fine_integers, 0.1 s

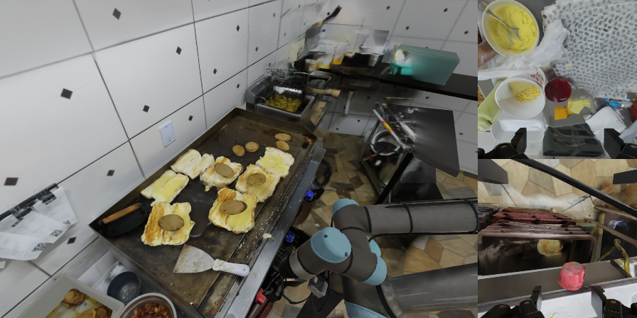R 201 -272 144, 34 17 -93, 1 98 19, 60. L 377 575 431, 51 0 -86, -3 100 -1, 87. Camera 147 8 904, 40 -64 -65, -85 -53 1
20135,-27228,14431,543,27890,2601,6037,37725,57479,43073,-376,26106,-65,8706

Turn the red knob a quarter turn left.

20126,-26048,14315,702,27726,3556,6064,37725,57480,43075,-376,26105,-65,8702
